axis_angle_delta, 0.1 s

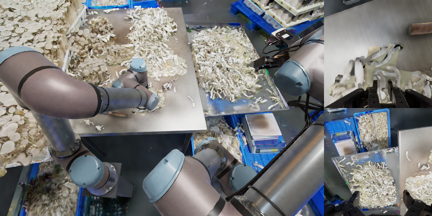R 374 -375 428, 47 -2 -88, 3 100 0, 88. L 458 148 27, 0 0 -100, 26 97 0, 24. Camera -109 2 931, 50 3 -87, 6 -100 0

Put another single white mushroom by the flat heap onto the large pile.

left position: 0.0 0.0 0.1; gripper: 1.3
